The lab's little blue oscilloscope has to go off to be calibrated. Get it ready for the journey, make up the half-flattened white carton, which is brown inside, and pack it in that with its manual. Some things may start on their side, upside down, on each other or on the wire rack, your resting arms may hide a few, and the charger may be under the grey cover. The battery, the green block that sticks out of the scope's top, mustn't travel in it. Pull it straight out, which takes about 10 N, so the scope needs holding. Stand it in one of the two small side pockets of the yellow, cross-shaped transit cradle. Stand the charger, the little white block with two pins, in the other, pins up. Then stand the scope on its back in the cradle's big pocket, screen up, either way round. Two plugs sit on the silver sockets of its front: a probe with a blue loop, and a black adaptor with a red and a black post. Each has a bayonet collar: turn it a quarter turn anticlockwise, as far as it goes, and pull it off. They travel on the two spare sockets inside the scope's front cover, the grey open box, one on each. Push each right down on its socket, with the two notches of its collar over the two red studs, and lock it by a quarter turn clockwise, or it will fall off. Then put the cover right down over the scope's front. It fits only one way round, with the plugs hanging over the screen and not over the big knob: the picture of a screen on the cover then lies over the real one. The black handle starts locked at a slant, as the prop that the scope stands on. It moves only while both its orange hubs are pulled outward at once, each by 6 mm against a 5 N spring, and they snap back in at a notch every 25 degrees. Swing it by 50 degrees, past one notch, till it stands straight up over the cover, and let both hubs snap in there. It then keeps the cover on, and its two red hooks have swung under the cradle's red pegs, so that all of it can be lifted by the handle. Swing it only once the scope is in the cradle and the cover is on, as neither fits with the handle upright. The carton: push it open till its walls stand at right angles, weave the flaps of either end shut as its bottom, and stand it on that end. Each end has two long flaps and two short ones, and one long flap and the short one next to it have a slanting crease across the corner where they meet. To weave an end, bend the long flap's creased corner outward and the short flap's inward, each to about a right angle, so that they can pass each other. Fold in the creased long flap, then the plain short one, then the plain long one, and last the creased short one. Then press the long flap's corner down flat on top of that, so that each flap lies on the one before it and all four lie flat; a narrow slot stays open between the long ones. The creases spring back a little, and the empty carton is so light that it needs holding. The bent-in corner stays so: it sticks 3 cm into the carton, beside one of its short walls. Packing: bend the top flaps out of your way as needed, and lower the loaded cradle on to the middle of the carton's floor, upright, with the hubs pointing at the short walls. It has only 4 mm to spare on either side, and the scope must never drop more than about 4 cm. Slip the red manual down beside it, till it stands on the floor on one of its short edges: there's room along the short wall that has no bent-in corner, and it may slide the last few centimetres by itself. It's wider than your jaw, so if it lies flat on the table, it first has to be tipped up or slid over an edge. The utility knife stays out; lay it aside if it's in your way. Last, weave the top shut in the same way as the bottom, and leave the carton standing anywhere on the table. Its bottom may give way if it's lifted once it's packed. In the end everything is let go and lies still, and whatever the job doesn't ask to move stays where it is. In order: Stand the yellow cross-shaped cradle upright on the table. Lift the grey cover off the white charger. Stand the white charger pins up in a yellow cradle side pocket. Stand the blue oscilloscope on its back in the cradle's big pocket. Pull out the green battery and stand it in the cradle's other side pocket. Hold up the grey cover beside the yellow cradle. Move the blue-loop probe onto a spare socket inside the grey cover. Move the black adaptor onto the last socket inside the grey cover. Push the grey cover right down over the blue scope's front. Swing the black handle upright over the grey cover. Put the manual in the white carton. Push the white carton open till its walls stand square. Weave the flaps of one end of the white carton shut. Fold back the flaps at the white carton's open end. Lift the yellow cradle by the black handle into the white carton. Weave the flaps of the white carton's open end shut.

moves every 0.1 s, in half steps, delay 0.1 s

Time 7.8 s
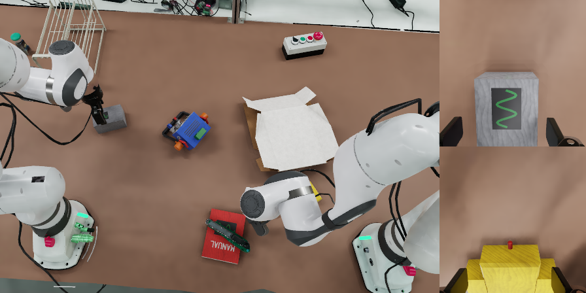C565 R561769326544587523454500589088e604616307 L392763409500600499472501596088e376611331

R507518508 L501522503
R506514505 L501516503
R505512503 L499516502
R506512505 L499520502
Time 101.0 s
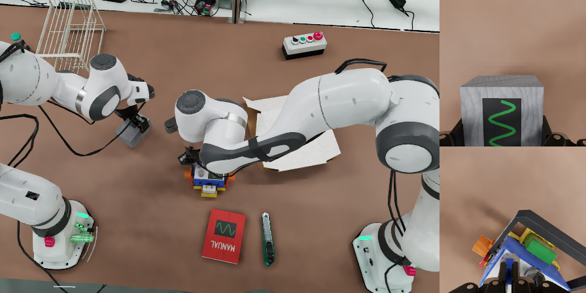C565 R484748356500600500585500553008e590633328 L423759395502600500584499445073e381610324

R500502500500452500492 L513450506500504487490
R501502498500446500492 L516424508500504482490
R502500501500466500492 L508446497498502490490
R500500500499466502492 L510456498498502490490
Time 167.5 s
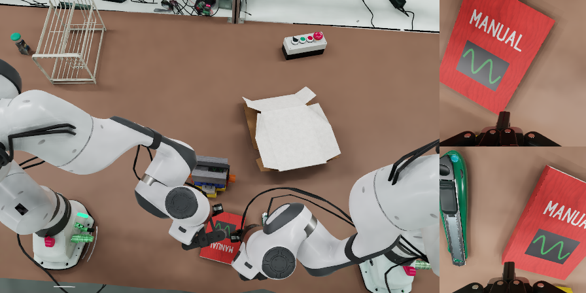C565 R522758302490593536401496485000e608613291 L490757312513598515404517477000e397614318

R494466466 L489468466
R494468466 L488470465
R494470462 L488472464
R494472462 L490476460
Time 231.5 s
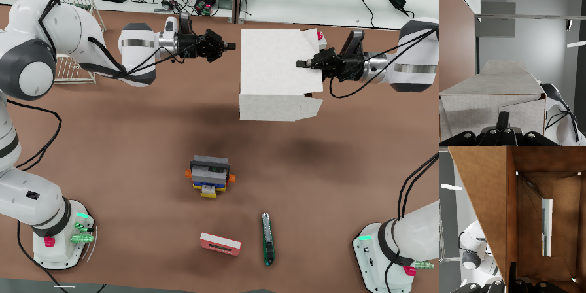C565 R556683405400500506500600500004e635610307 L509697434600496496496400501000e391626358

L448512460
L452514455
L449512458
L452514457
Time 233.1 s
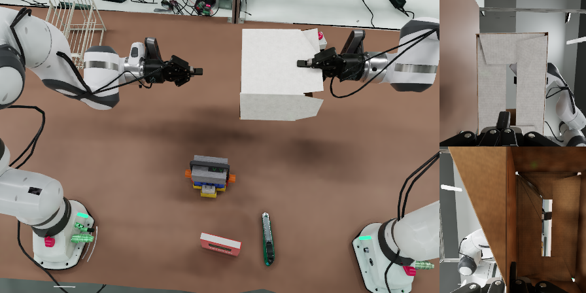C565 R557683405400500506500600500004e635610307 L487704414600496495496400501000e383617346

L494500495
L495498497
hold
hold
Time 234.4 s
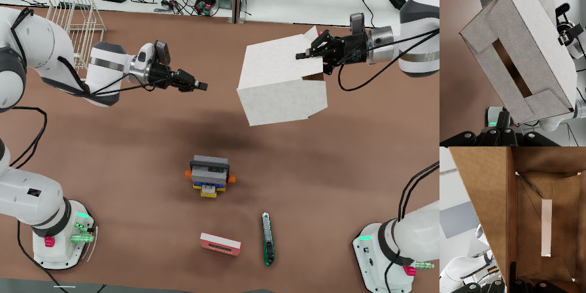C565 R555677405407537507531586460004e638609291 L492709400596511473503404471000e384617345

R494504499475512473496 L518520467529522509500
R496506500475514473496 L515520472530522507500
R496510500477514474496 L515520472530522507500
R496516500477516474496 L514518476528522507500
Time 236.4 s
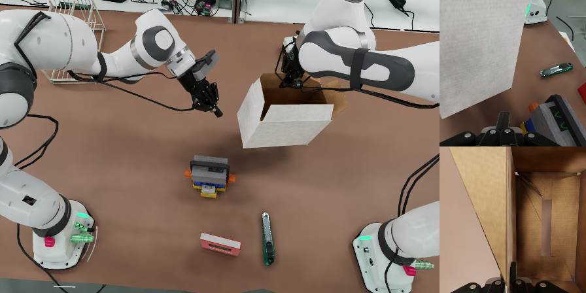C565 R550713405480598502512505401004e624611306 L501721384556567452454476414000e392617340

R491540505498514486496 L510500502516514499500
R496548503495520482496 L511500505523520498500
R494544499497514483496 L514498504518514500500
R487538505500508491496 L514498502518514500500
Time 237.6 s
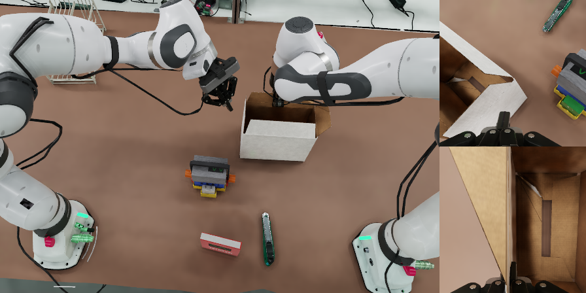C565 R549738406500600499494499400004e617617323 L510717388542585469420519443000e395617337

R496498498 L530482507527524495500
R496498498 L528480507527524495500
L530476507527524495500
L533474505527524495500
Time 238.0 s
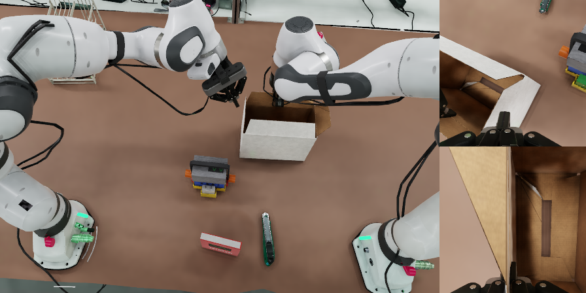C565 R549738406500600499494499400004e617617323 L515713389541589479412531464000e396617336

L531474506527526495500
L531474506526522497500
L527478504521518497500
L521482503517516497500
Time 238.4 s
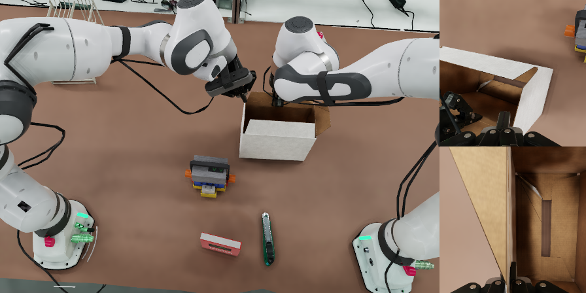C565 R549738406500600500494500400004e617617322 L522707391540591490409539488000e397616334

L512490503508508497500
L510492502507506499500
L513492502508508497500
L516488499510508498500
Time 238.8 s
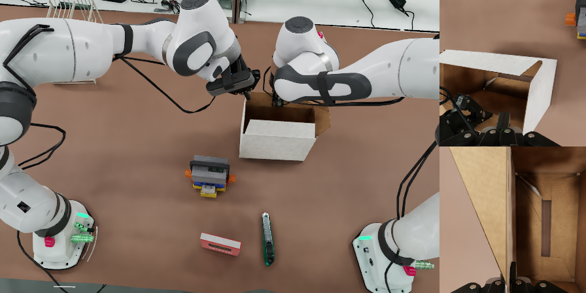C565 R549738406500600500494500400004e617617322 L523705391541591493409541496000e397616334

L513490500510508498500
L513490500510508498500
L513490502508508497500
L508494502504504497500
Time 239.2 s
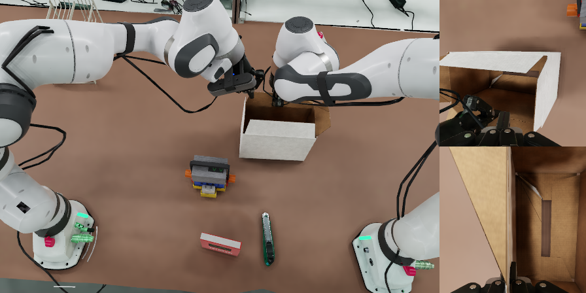C565 R549738406500600500494500400004e617617322 L526703391542591497409542505000e398616334

L504498500
L505500498
L505500498
L505500498
L505500498
hold
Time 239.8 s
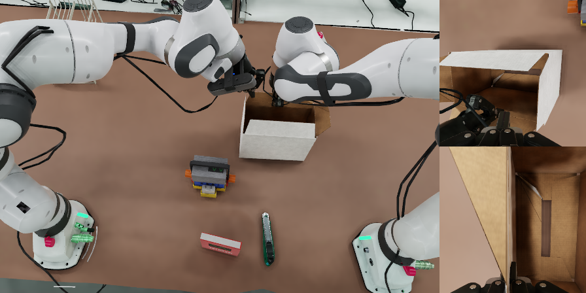C565 R549738406500600500494500400004e617617322 L526702391542591497410542505000e398616334

hold
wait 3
L509526491
L517554484
L521572479
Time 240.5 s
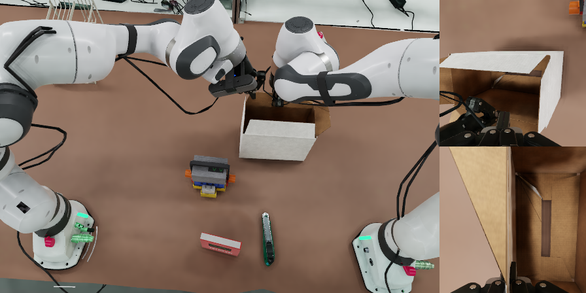C565 R549738406500600500494500400004e617617322 L528707389542590496410543506000e399617335

L520568481
L517562482
L517560482
L510536474
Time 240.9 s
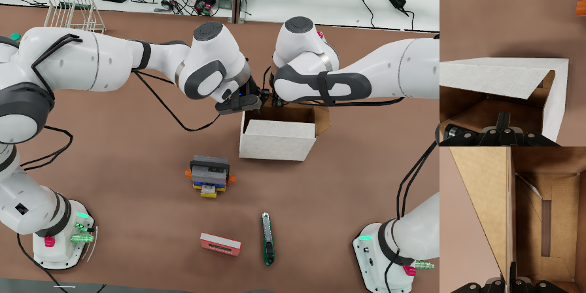C565 R549738406500600500494500400004e617617322 L532722385543590497410543506000e403620337

L501508465
L495488454
L495490449
L500498453
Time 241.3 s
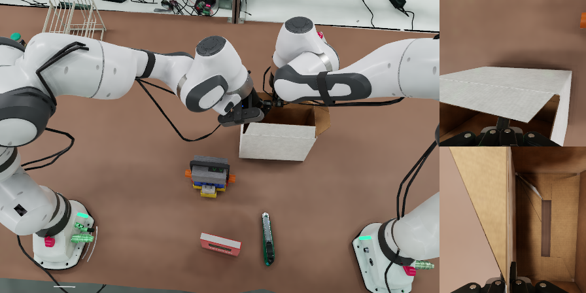C565 R549738406500600500494500400004e617617322 L533722378543590497410543506000e404620336

L501502456
L500502478
L497500492
L489486528
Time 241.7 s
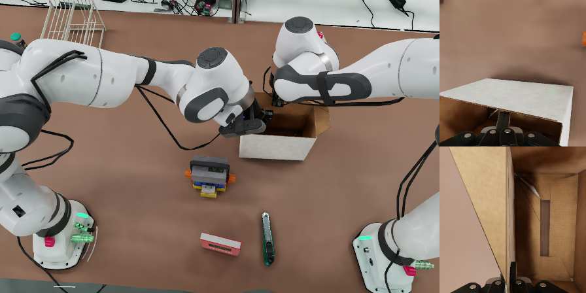C565 R549738406500600500494500400004e617617322 L534722371543590497410543506000e403619333

L481472551
L475478568
L476494566
L481506553
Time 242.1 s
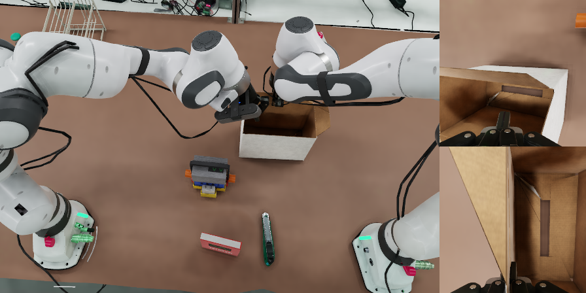C565 R549738406500600500494500400004e617617322 L529718383543590498410543505000e402618335

L479510543
L476510533
L480510519
L478508509
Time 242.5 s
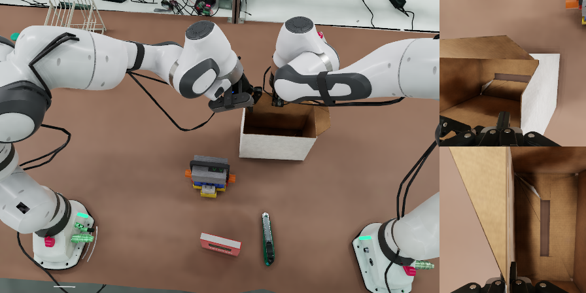C565 R549738406500600500494500400004e617617322 L526720390543590497410543505000e401619337

L476506500
L469508501
L478504500
L485504499
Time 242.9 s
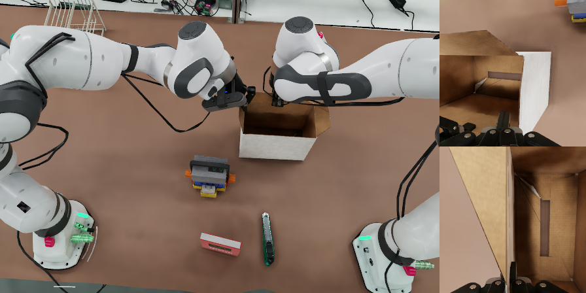C565 R549738406500600500494500400004e617617322 L521722391543590497410543505000e399618336

L487506498
L482508500
L482506500
L484504501
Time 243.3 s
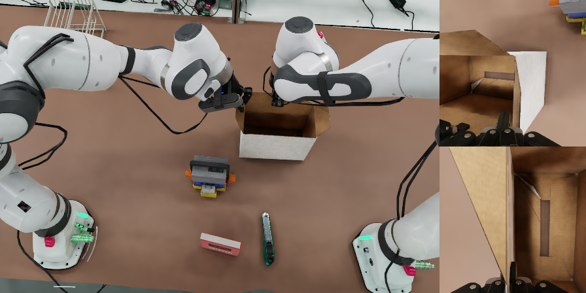C565 R549738406500600500494500400004e617617322 L519723391543590497410543505000e399617336

L487502500
L492502498
L496500498
hold
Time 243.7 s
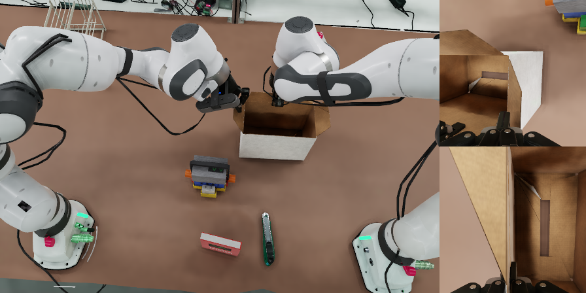C565 R549738406500600500494500400004e617617322 L518724391543590497410543506000e398617336

hold
hold
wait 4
L500470496
L501440494499498502500
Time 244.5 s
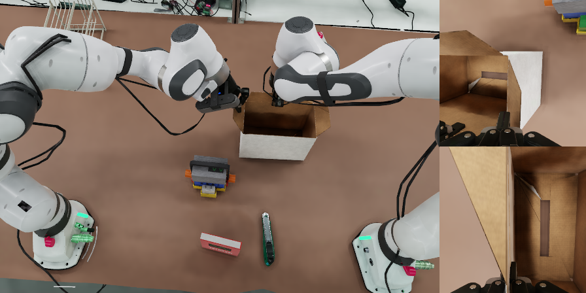C565 R549738406500600500494500400004e617617322 L517723391543590498410543506000e397616334

L501420489
L500454496
R500500500500500500532 L502468487496496503514
R500500500500500500532 L505458476494492504505
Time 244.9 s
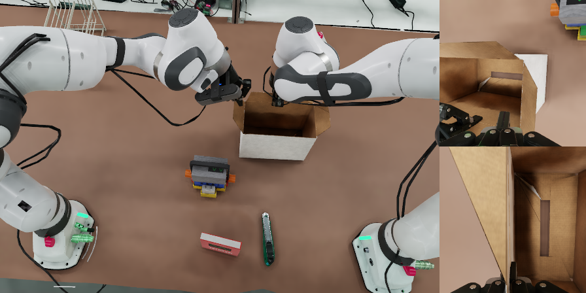C565 R549738406500600500494500400004e617617322 L517711390542591497409542504001e394614330

R500500500500500500530 L509430462495492506500
R500500500500500500520 L503452475497496505495
R500452500500500500510 L505450471495492506505
R500404500 L511432459491488505505
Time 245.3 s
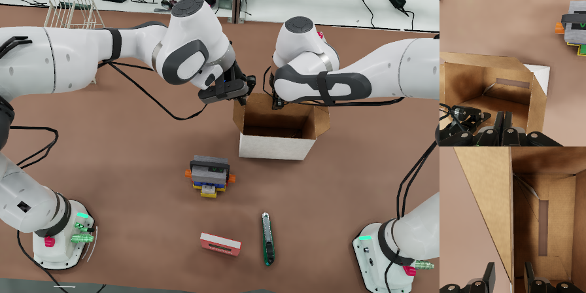C565 R549737406500600500494500400036e617616321 L518701383539592496408539498005e392613325

R497388492500494500500 L515398436489486508509
R494416484498488499500 L507400433491486509506
R489468486498482499500 L507432448491486509510
R488482488497480501500 L507448452492486507506
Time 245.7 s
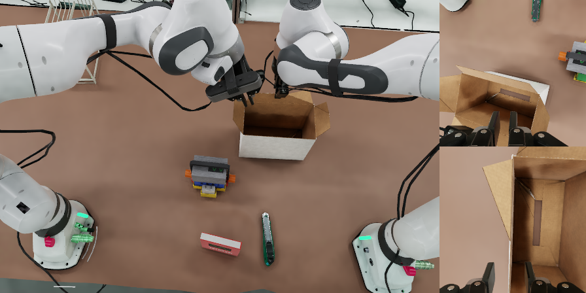C565 R548718405500600500500500400036e620613315 L521683371536593493407535486016e390612321

R485484484499480502500 L504452453494488508500
R493488488500488500500 L502468472497492505500
R493490488500486500500 L502474468495490506508
R489494486500480500500 L503476457492486507508
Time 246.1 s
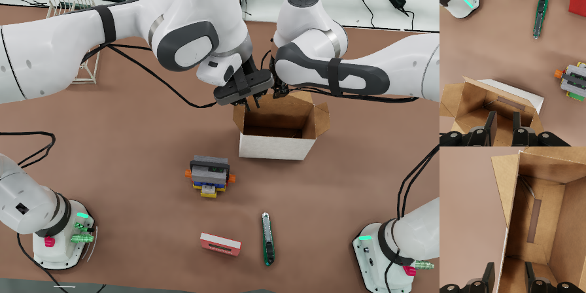C565 R545715403500600500513500401036e619613313 L521674363532594492407530477022e389611319

R484494483500476500500 L506462436491484509506
R491494487500486500500 L502472459497490505500
R494494488500486500500 L497484463497488507509
R491494487500480500500 L496486452494482508509
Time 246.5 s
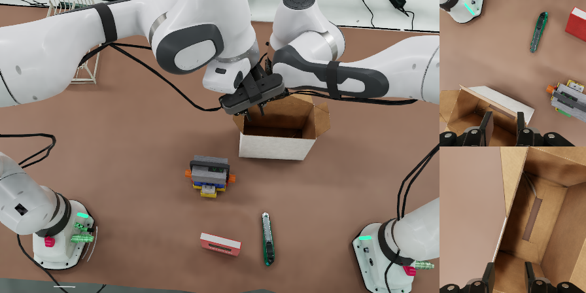C565 R543715400499600500527500404036e619613313 L522669352529595490409524467031e390611318

R485494480498476499500 L498474428495482511506
R489496486498486499500 L499480460498488508500
R492496489500486500500 L496490463497488507509
R488496488500478500500 L494496451494482508509
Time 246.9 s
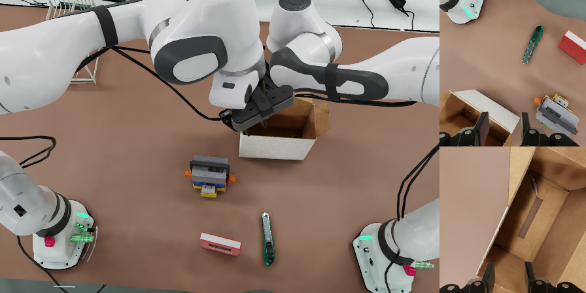C565 R540714398500600500541500409036e619613312 L521665341524597490412517455039e389611315

R484496482500474500500 L494490424495478511509
R493496488500486500500 L495488454499486506500
R494496488500486500500 L492496465499486506500
R489498486500478500500 L486506454498480510500
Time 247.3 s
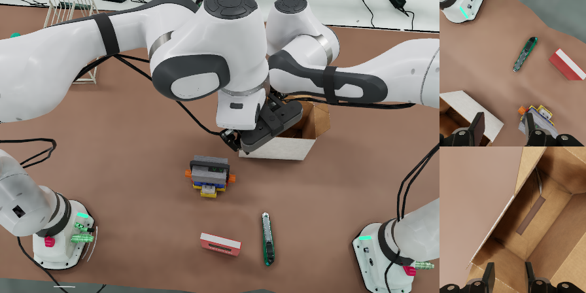C565 R538713395500600500554500416036e618613311 L519664330520598490418510444048e389611313

R483496479500474500500 L484506426497478512500
R484496482500476500500 L482508430499476511500
R486496482500476500500 L481516442500476509500
R486496482500474500500 L482522440500478509500
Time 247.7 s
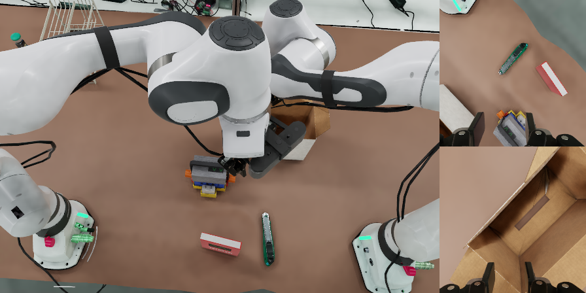C565 R534713392499600500567500426036e618613311 L516666316514599490427503432048e388611311

R484496482500474500500 L480526440503478508500
R486496482500476500500 L479532446503476508500
R488498483500476500500 L479536446503476508500
R492498489500486500500 L491522467500486504500
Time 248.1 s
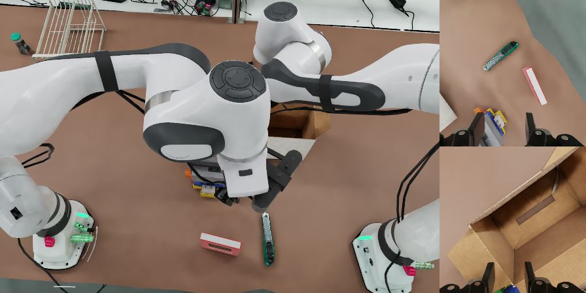C565 R531712388499600500582501442036e617612310 L511673302508599493441499419048e386610307

R492498489500486500500 L490526473501488503500
R489498486500478500500 L486538473503484504500
R484500482499474497500 L478554454504482506500
R490500489499486497500 L489530468504488502500
